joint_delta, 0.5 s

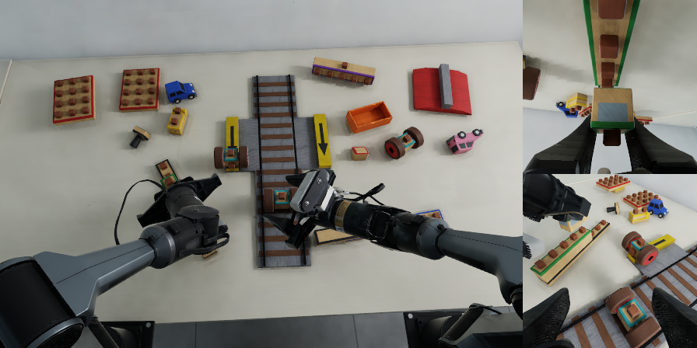R joints 38 92 -31 -39 -30 26, 258 -11 121, 45 75 -50, 86 -52 0, 87. L joints -47 93 -41 59 52 60, 292 204 105, 61 36 -70, -50 87 1, 31. Camera -25 34 827, 43 -1 -90, -3 -100 0

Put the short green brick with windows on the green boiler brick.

R500500500500500500501 L501505500506484504469
